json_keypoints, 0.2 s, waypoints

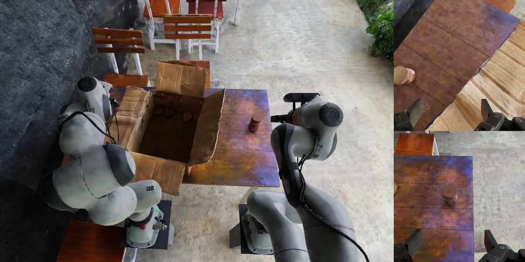R 356 -338 399, 50 -1 -87, 3 -100 3, 87. L 448 514 254, 26 17 -95, 55 -84 0, 83. Camera -188 20 1242, 49 2 -87, 5 -100 0
{"right": {"points": [296.1, -337.2, 503.0, 354.3, -284.6, 397.5, 357.3, -391.9, 400.3]}, "left": {"points": [416.7, 493.2, 367.8, 476.7, 470.8, 253.9, 420.1, 557.4, 254.0]}}

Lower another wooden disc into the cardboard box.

{"left": {"points": [418.5, 520.2, 358.0, 480.0, 503.9, 243.8, 414.0, 584.2, 244.1]}}
